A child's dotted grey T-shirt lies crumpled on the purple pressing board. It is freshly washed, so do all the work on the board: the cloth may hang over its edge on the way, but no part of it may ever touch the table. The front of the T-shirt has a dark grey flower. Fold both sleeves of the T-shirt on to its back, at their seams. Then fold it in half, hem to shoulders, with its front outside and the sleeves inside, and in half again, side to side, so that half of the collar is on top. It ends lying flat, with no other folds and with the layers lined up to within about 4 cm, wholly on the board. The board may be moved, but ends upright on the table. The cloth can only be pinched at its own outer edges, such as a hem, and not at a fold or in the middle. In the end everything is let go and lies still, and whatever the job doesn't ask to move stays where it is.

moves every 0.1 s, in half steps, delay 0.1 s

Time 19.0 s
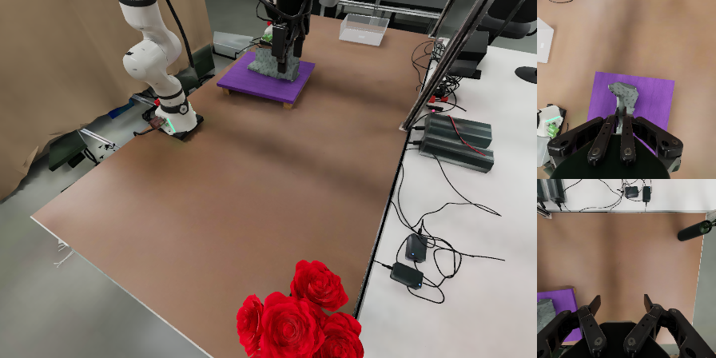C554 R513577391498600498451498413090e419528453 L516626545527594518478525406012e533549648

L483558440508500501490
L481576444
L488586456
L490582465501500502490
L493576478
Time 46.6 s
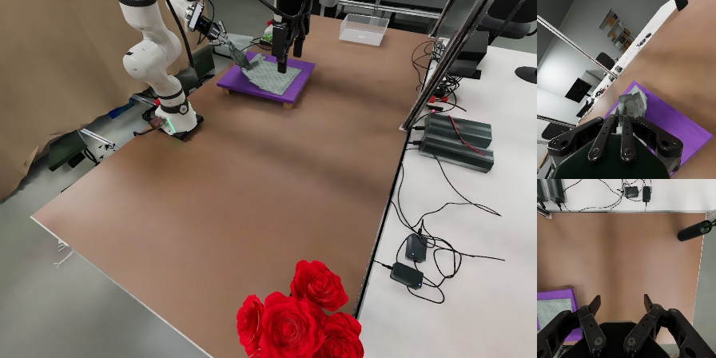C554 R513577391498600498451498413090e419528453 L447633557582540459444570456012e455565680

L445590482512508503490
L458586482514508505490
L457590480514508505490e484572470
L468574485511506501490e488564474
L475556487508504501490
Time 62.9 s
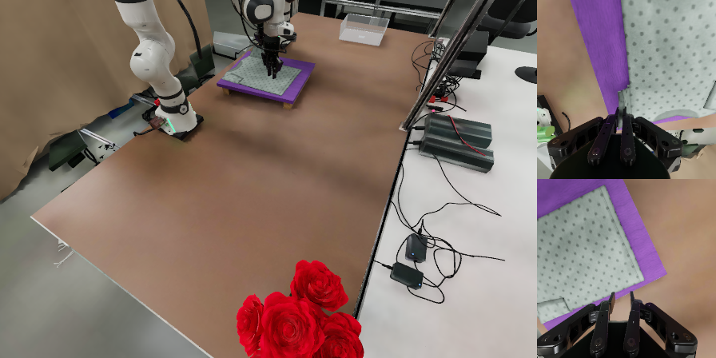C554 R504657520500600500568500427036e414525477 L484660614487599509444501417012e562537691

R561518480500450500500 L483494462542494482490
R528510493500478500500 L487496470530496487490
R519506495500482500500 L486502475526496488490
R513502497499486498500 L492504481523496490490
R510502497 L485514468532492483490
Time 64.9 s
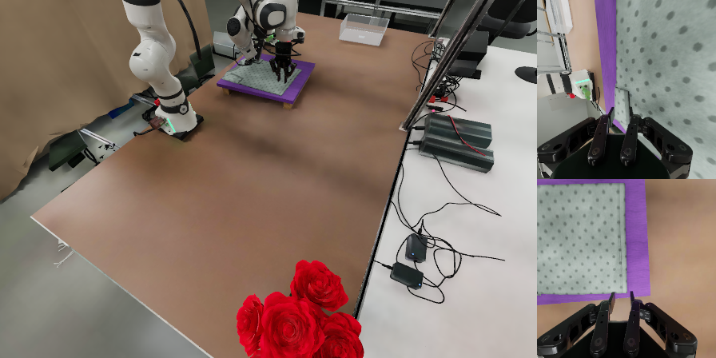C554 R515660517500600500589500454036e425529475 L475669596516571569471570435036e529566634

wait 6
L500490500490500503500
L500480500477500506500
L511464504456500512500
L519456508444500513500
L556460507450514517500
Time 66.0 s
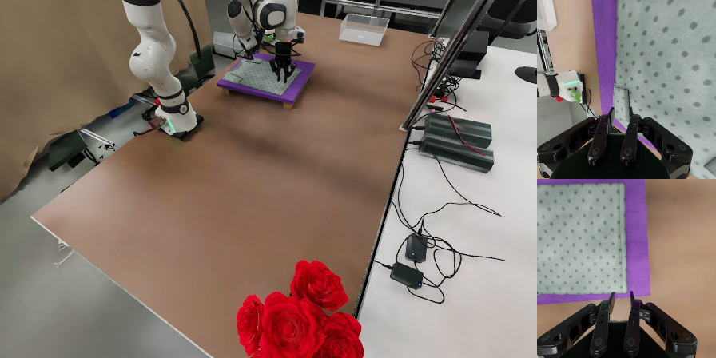C554 R515660517500600500589500454036e425529475 L474665594513582556469557424036e532556641

L585462502459528519500
L597468491468532520500e466412648
L569484497480524513500e452442604
L537484502487516505500
L522486498488516507500
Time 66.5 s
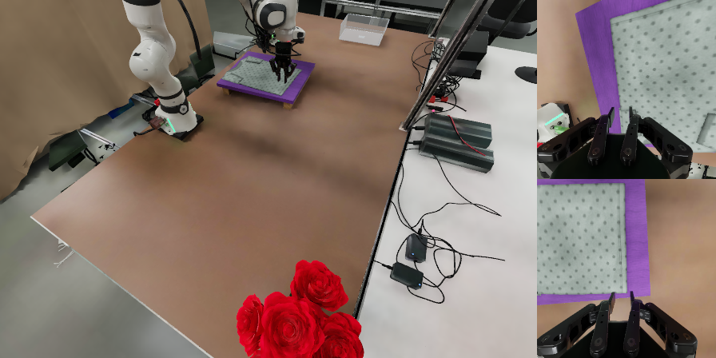C554 R515660517500600500589500454036e425529475 L493655593508598521445521419036e532530677

L547494499489514506500e529492533
L573504493483526511500e610508533
L553496487483520511500
L578490482478524514500
L571498480485546507500
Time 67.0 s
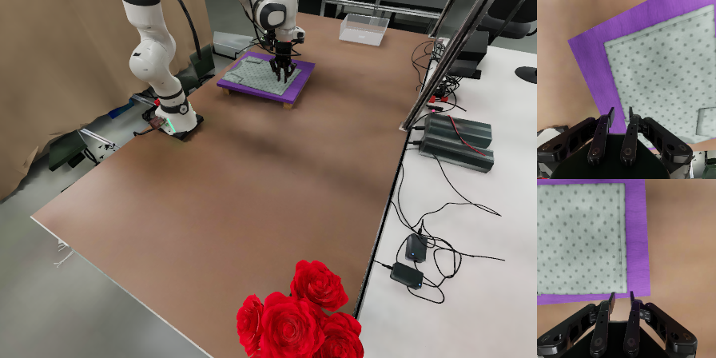C554 R515660517500600500589500454036e425529475 L507653590502600507430506429036e544530686

L575498472489554506500
L566508474498556504500
L553506467499558498500
L551514468500558500500
L553516464501556502500
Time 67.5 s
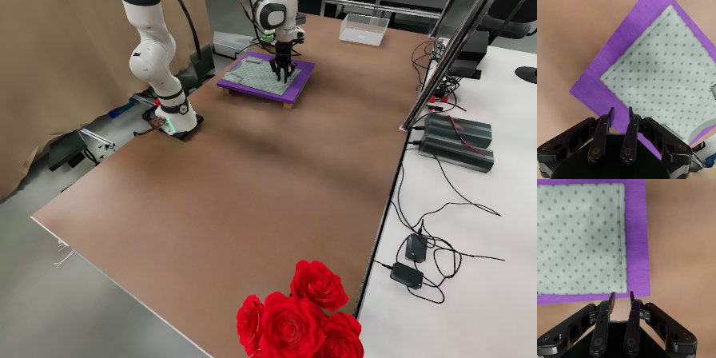C554 R515660517500600500589500454036e425529475 L525654583501600499404500473036e558535688

L553520464501556502500
L552518462500558500500
L549516459500558500500
L550518461501556502500
L541516468501544502500
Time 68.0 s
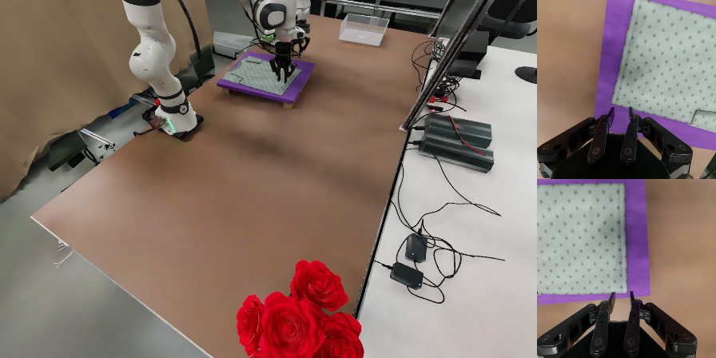C554 R515660517500600500589500454036e425529475 L539658573500600499404500527036e569544681

L528512478500532500500
L513504490499516498500
hold
hold
hold
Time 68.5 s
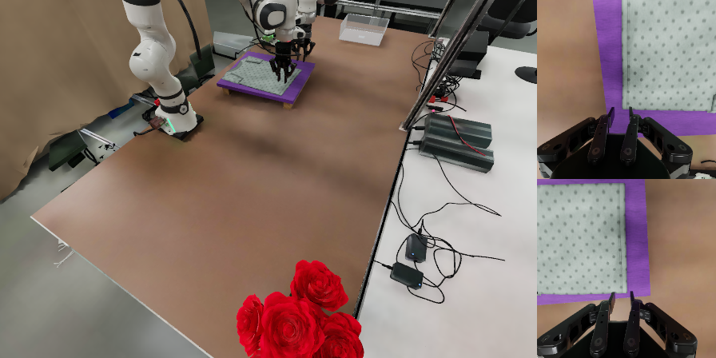C554 R515660517500600500589500454036e425529475 L544660569500600499411500545036e574550677

R502532499 L498530501
R506562498500498500500 L498562501
R507570499 L494568499
R508548501 L498550497
R504524502 L505528496
R501526504 L500528497
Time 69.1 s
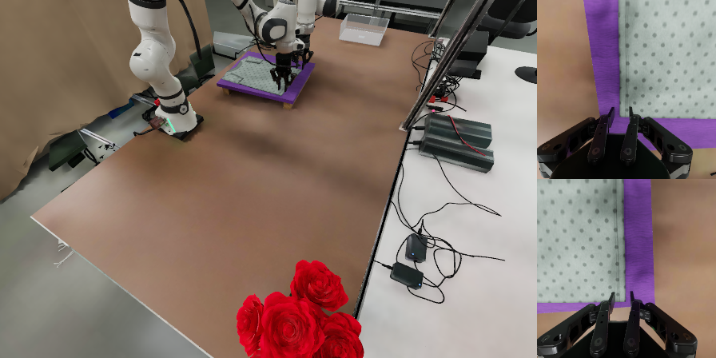C554 R516672516500600500589500454036e432533474 L544672570500600500411500545036e576554674

R503522500501500502464 L498520497500500500464
R504510499501500502464 L500508497500500500464
R503496500500500500467 L503496498500500500467
R498498501500500500477 L500498500500500500477
R498500501500500500486 L498498501500500500486
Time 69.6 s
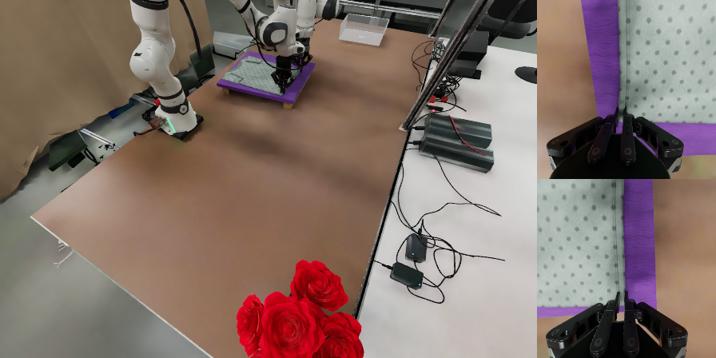C554 R516675516500600500589500454013e435534474 L544675569500600500411500545013e576555672

R500500500500500500489 L500498500500500500488
R500500500500500500489 L501500502500500500488
R500500500500500500489 L501500502500500500488
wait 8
R511496494 L512494493
R523490487 L525490486
R541484478 L544482476
R552482475501502502490 L553482471501502502490
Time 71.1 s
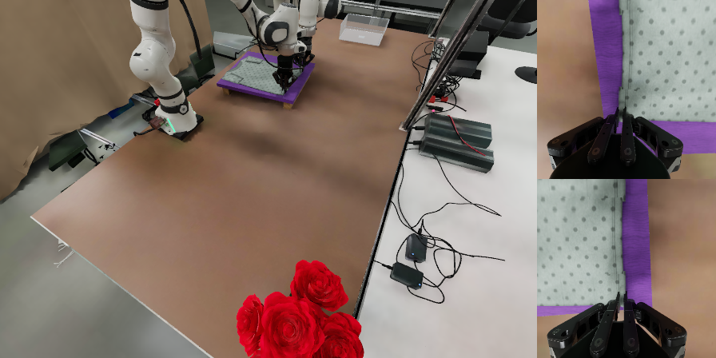C554 R518674515501600500589499454012e435534474 L546674568500600499411501545012e576555672

R548470477 L549472472
R538460480 L540464476501502502490
R508446497 L509448493
R485438509 L487438505
R465440520 L468440520
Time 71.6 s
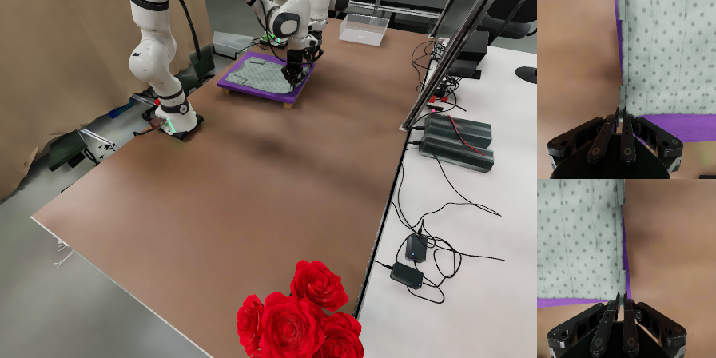C554 R528664510500600500588500453012e434534472 L556664562499600499412500547012e577555674

R458446520 L461448525
R443454527 L447454533
R430452534 L436452538e466456531
R421444539500502500490 L429446543e459452535
R422442540 L428442541
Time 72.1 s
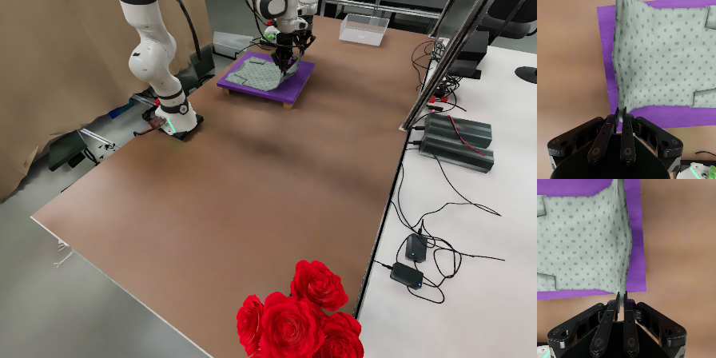C554 R514650518500600500588500453012e419527475 L542650570499600500412500547012e571546681

R427438537499500498490 L432436540499500498490
R431434536498500497490 L438432538499500496490
R429434535498500494490 L437434539498498494490
R427438537498500494490 L431436539498498494490
R421452539495500491490 L426448542495498491490
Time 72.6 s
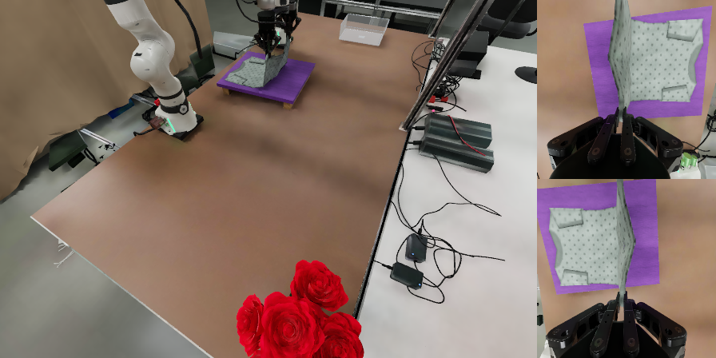C554 R498634527503600498588496453012e398522479 L526635578502600498412503547012e563538690

R418460544493500488490 L425456543492500486490
R412480546492500483490 L417478547490500480490
R410494545491500479490 L419492546488498479490
R414518542489500476490 L419514543487498477490
R416530542488502474490 L422524540486498475490
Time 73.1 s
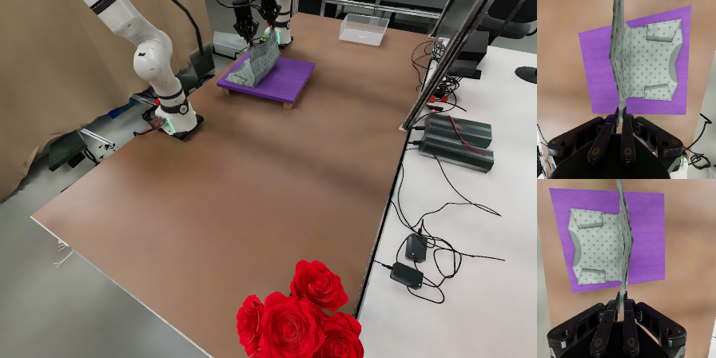C554 R474626539518598490587479455012e372524479 L502627591518598491414520547012e555532695

R425546541488502474490 L426542538485500474490
R431552539488500474490 L426550532482500474490
R434562536488500474490 L432558530483498475490
R439564535486500473490 L435560528485498474490
R446570532486500473490 L440564524485500474490
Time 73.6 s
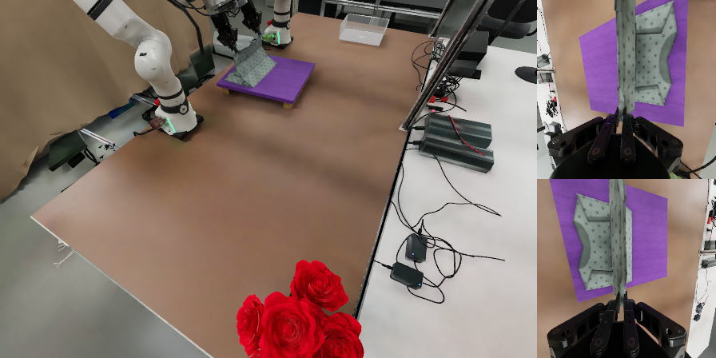C554 R456638548538590479580456458012e359528481 L484639602539590480421544543012e538527692

R449576532488500474490 L439570522483500475490
R455578530486500473490 L446572519483500475490
R458576530485500471490 L450570517483500472490
R466572524484502467490 L457566513482498471490
R470570521484502467490 L460566511481498469490
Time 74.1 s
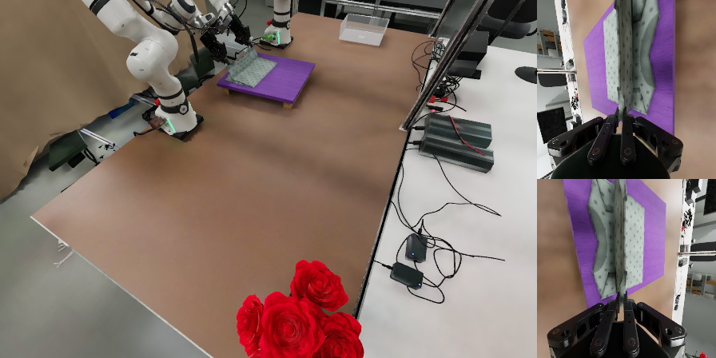C554 R441660556562571467563430467012e352537498 L470660609562571467438570534012e497529691

R483556514487500477490 L475548504486500478490
R492540509492500486490 L484532500491500485490
R500512503498502494525 L495506497496498495524e473516511
R498502501499502498525 L494496495497498500524
R498498501500500500524 L490494497500502503523
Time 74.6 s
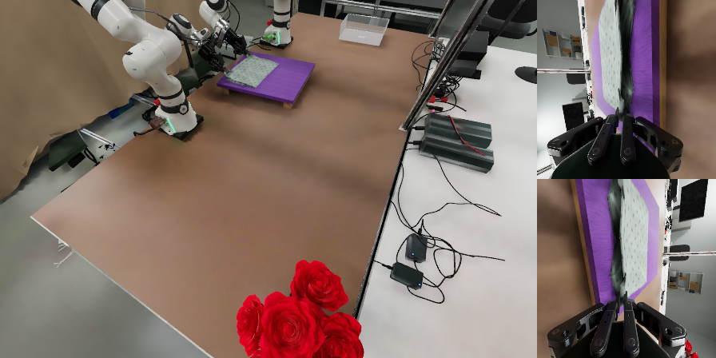C554 R438670558573557461550418474017e340553510 L467671610573557462450582527016e474540694

R498498501501500502515 L493494498498502501515
R498498501501500502506 L496494498498500501506
L495494497
L496494498
hold
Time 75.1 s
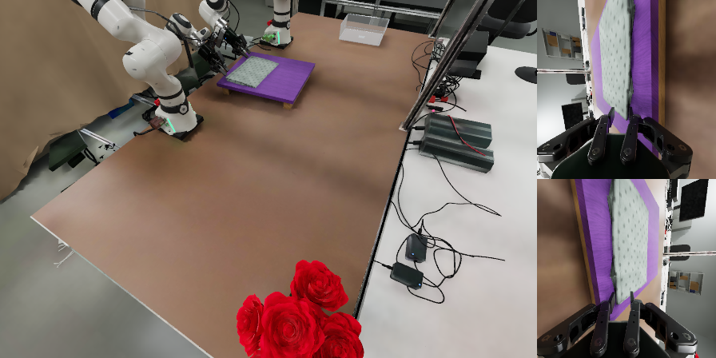C554 R438670558572557461551418473036e340553509 L466670610572557461449582527036e474540695

hold
hold
hold
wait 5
R489486506506500511500 L489486506506500511500
R479472512510500520500 L479472512510500520500
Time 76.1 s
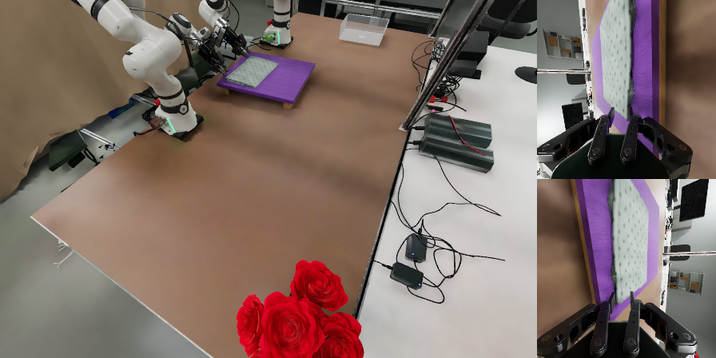C554 R438670558572557462551418473036e340552509 L466670610572557461449582527036e474540695

R499454476517502535540 L478454494516494533500
R526450442518502536540 L485452471518488539500
R527472443512500526540 L493474472511492524500
R526480455512498519540 L499484470508490524500
R526482462510498513534 L491502489503492513500
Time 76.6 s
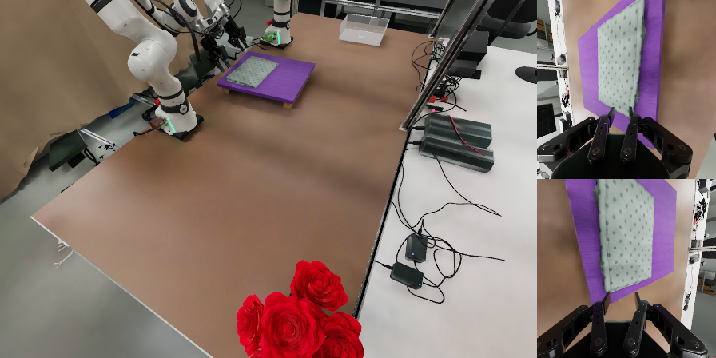C554 R440661551553579470570439462061e359531492 L462660606556578473428562531036e494530690

R550482418518500529524 L497486464507486525500
R565480398521502540516 L500478454511480537500
R577468384527502547507e523478409 L498472438514476547500
R583464372529500551500e526482416 L508476433514474547500
R586464367532500554500e541482432 L497484434513474549500
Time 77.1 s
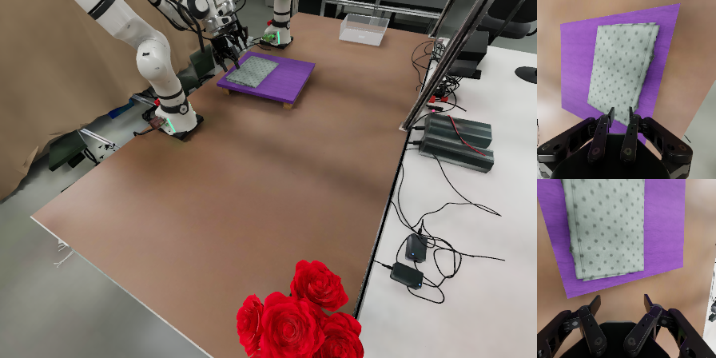C554 R451657534535591479580459455090e363526478 L462656597536592486410538521036e501529687

R586464370531500552500e557480453 L495490428513470549500
R585462375528500546500e572480472 L503492419511468547500
R585460391515502526500 L507500411505456526500
R577464407503504508500 L506504404501444507500
R564468420 L505510402502440496500e402556452
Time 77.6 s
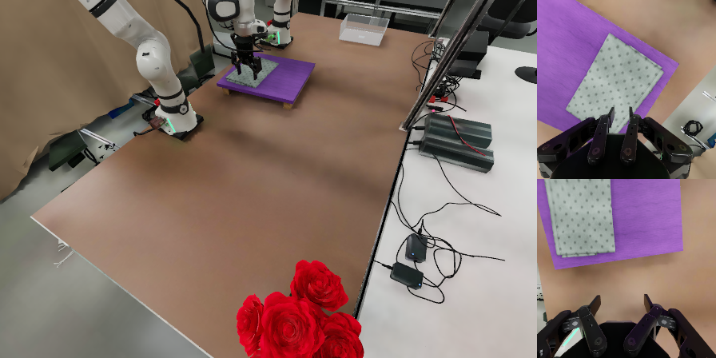C554 R475647501500600501586501449090e376522468 L465652575499600499401499484036e498532679

R562470414497504500500 L508512403502440499500e413562446
R562470421498504501500 L518514402501440502500
R560470430498504501500 L516516404501440502500
R559470429 L515516402501440502500
R559472426498504501500 L511518403500440500500
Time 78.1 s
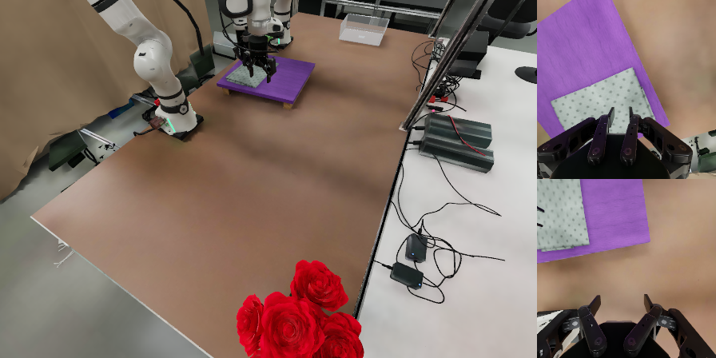C554 R491639481500600500584500446090e383521468 L469656550500600500426500432036e481547665

R546478442 L507516424500454500500
R534482456 L506512442501466502500
R515490481 L501504472501482502500
R507496492 L497502490
L494504499
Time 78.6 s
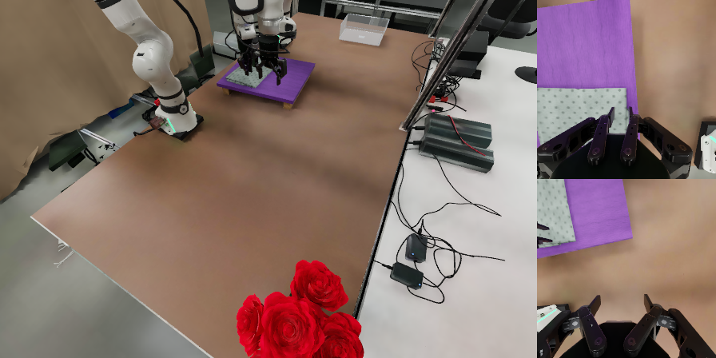C554 R499635470500600501583500445090e389521468 L472658535501600500452500412036e478559653

L497504500
L502504499
hold
hold
hold
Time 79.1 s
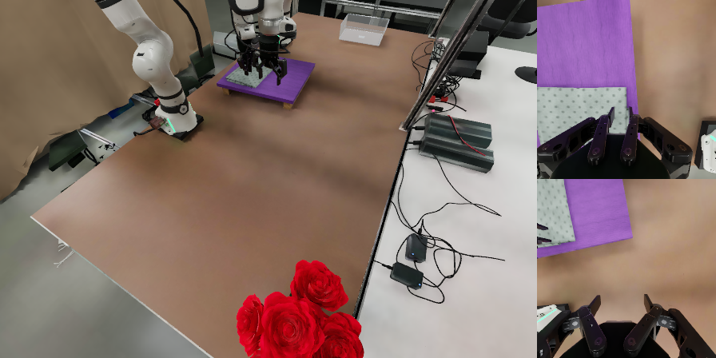C554 R500635470500600500583500445090e390521468 L471658536501600500452500412036e478559654

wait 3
L499530496
L499562493500496500500
L499568493
L499548496
L499522498
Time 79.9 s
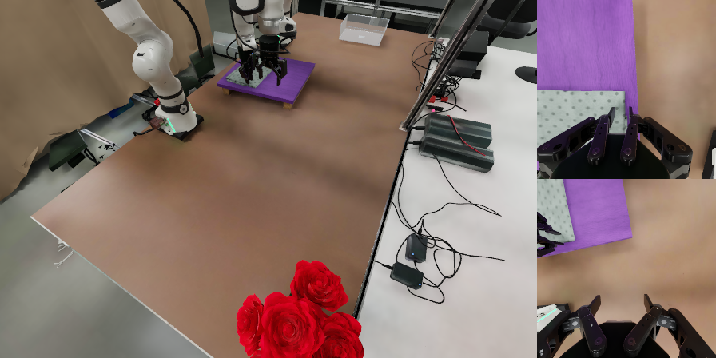C554 R500635470500600500583500445090e390521468 L471670535501600500454500411036e476564651

L502524499
L500520500500498500464
L497506500500498500464
L498494501500500500467
L500496503500500500477
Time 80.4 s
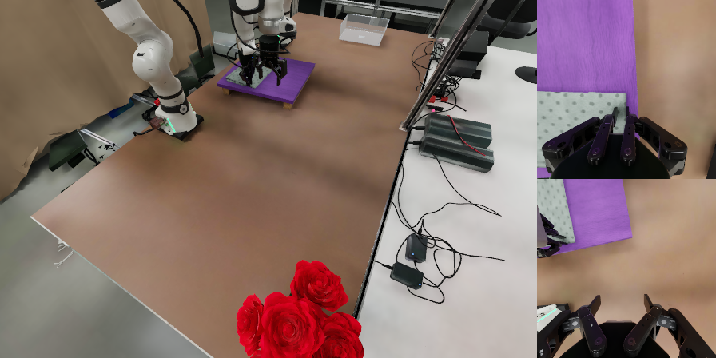C554 R500635470500600500583500445090e390521468 L471674534500600500454500411018e475566650

L502498503500500500486
L502498503500500500488
L501498502500500500488
L500498500500500500488
hold
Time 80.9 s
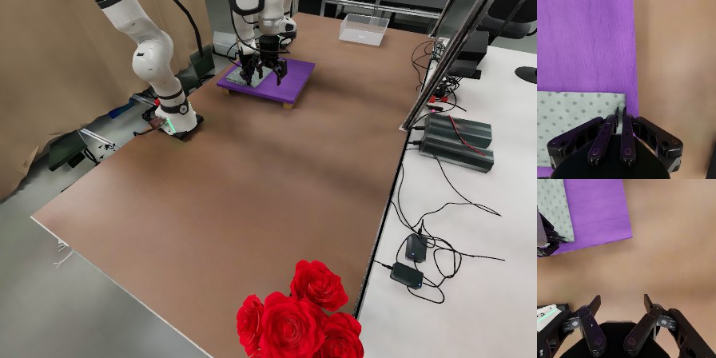C554 R500635470500600500583500445090e390521468 L471674534500600500454500411012e476565650

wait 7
L500482503
L501462504
L507432515
L513418523497502500490
L520418535494502502490
L522424544492500503490
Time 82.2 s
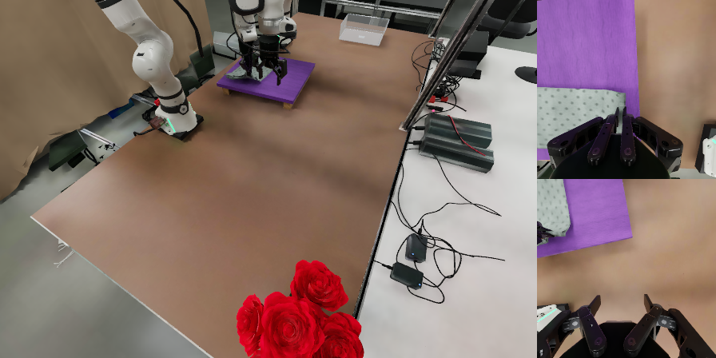C554 R500635470500600500583500445090e390521468 L472661536500600499454499411012e477559654

L528434552491500505490
L530436558491502505490
L533446565489502506490e542428584
L537452567487502505490e560430587
L537462573484500505490
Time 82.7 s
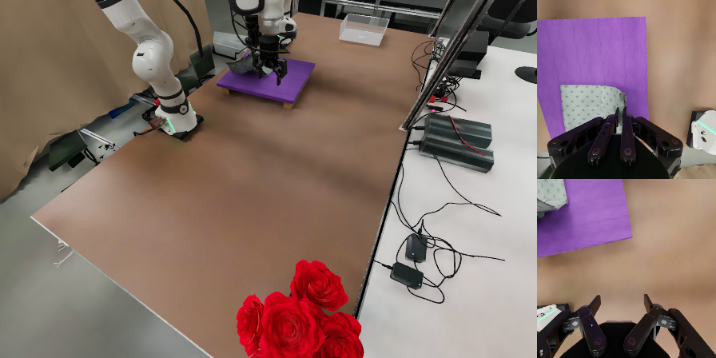C554 R500635470500600500583500445090e390521468 L481642551495599491454489412012e488538673

L529460556485500504490
L522480544491500505490
L513492520e522488526
L513504530494500502490e456500544
L516490530488500504490
